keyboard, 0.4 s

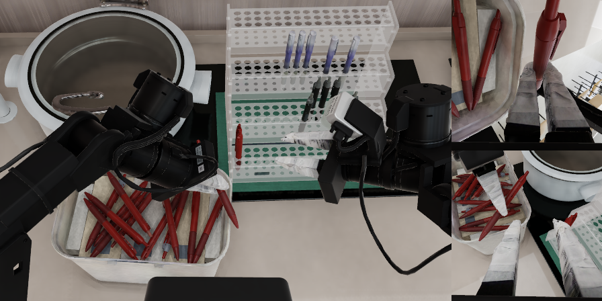R 92 564 341, -84 38 39, 42 0 91, 34. L -3 645 328, 63 76 11, 76 -64 8, 9. Camera 854, 1 86 52, 100 -2 0

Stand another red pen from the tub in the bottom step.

R> a1 f1 s1 L> d20 r6 w9 i20 e22 l3 x9
